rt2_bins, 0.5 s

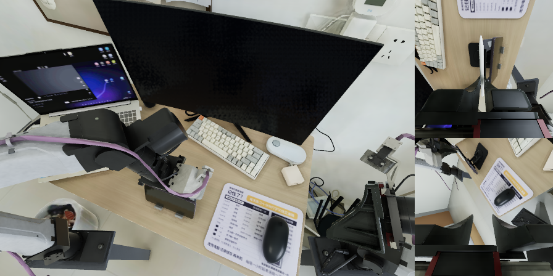R 35 -236 226, 23 75 -62, 33 -66 -68, 49. L 153 119 148, 2 -33 -94, -94 31 -13, 8. Camera -23 3 626, 54 3 -84, 3 -100 -1

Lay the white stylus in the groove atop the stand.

0 128 128 128 128 128 128 113 128 128 126 128 127 128 193
